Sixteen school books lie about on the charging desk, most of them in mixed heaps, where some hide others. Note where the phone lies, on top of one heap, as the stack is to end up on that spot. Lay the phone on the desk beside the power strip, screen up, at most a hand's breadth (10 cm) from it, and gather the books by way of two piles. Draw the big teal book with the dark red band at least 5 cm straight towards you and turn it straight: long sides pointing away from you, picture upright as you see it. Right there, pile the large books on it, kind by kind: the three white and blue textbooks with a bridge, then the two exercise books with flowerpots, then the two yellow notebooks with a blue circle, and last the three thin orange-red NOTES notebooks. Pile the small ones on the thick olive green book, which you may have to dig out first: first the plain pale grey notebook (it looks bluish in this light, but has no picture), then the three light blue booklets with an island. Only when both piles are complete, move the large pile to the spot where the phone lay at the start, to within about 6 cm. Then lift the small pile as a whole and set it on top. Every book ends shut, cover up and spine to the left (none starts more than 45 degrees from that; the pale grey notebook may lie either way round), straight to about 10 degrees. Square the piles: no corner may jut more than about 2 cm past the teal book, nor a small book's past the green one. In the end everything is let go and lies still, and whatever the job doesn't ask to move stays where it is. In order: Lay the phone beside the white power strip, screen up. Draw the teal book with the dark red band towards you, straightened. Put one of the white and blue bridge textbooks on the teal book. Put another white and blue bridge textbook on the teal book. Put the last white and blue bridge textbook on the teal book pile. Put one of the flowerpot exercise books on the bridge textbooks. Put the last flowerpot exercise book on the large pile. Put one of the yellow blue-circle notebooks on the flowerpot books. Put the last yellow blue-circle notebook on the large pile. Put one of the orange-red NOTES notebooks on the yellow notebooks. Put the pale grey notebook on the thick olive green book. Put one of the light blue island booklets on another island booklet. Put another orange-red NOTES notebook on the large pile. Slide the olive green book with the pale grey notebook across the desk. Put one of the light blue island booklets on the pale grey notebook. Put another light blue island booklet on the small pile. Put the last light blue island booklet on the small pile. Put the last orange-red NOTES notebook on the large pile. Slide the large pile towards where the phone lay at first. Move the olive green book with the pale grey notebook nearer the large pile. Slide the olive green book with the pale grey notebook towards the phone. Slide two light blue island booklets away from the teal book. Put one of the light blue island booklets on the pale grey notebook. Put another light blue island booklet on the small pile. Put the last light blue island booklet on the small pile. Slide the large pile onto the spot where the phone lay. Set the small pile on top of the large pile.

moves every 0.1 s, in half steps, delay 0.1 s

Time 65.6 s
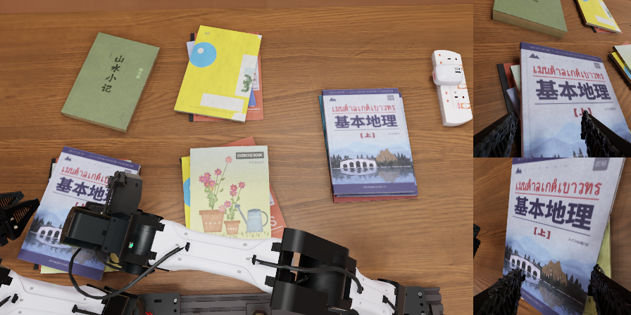C571 R432703288449579535583555496052 L394703298554552566584460463051

R510570514497498493500 L510550510497500493500
R510552514 L509538509497500493500
R508534513 L509524509
R509522511 L509514509
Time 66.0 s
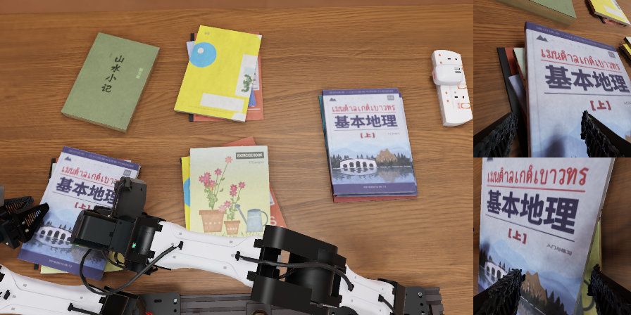C571 R432711288450580535584554496052 L394710298554552566584459464052

R509518511 L509510509
R508518513 L509510509
R509516511 L509506509
R509514511 L509502509
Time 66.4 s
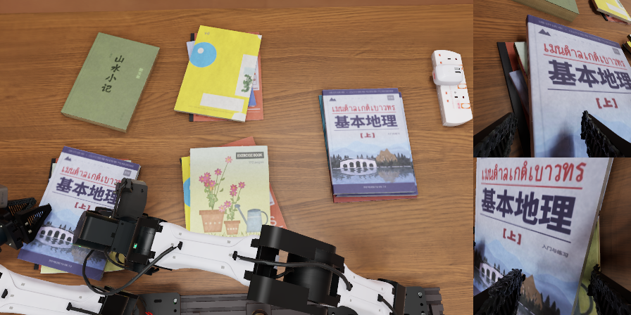C571 R432712288450580535584554497052 L394712298554552566584459464052

R509510511 L506500509
R508508513 L506498509
R508508513 L506498509
R509508511 L506498509
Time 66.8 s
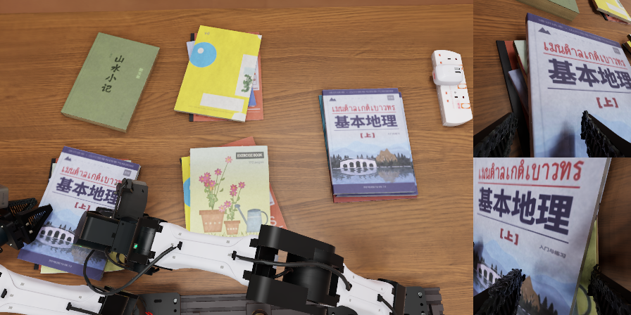C571 R432713288450580535584554497052 L394712298555552566583458464052

R506506509 L504498508
R504504505 L502498504
hold
hold
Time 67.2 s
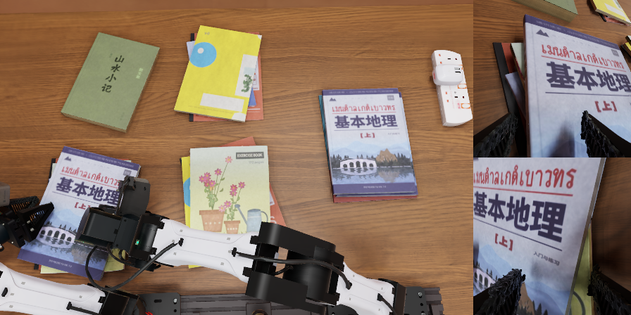C571 R433713290451580534585553497052 L395712299555552565583457464052

hold
R485498490501498498500 L507500490
R471498482 L514500480500498500500
R463484483502498504500 L523504477495502497500
